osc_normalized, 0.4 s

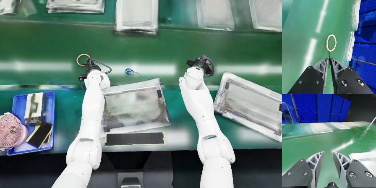R 665 -410 137, 73 -54 -42, -55 -83 11, 24. L 672 224 65, 74 30 -61, 56 23 80, 4. Camera 150 3 933, 37 -6 -93, -2 -100 6

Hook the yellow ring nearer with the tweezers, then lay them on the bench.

[0.000, 0.000, 0.000, 0.000, 0.000, 0.000, 0.40, -0.112, 0.046, 0.001, 0.003, 0.007, 0.145, 1.00]
